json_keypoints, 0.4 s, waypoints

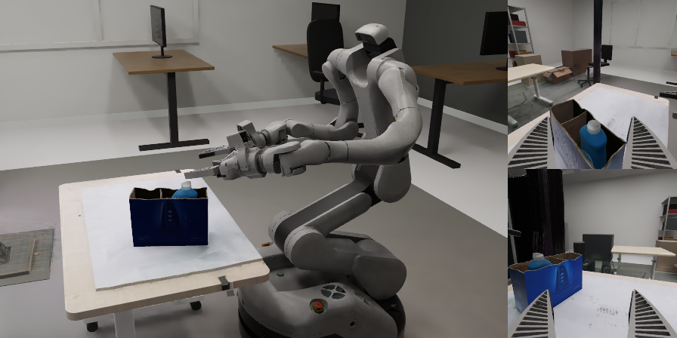R 422 -124 180, 94 29 -14, 30 -95 1, 118. L 539 173 261, 51 -80 -30, -84 -54 0, 118. Base. Camera 941 1645 817, -34 -88 -34, -93 36 0
{"right": {"points": [308.4, -159.8, 197.4, 401.1, -58.5, 179.6, 442.4, -190.5, 180.4]}, "left": {"points": [477.0, 269.3, 297.4, 480.6, 135.9, 260.9, 596.7, 210.2, 261.0]}, "base": [0.0, 0.0, 0.000]}

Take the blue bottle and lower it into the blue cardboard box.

{"right": {"points": [308.4, -159.8, 197.4, 400.8, -57.7, 179.7, 442.6, -191.3, 180.5]}, "left": {"points": [475.1, 272.2, 298.1, 478.2, 138.3, 261.4, 595.9, 214.0, 261.8]}}
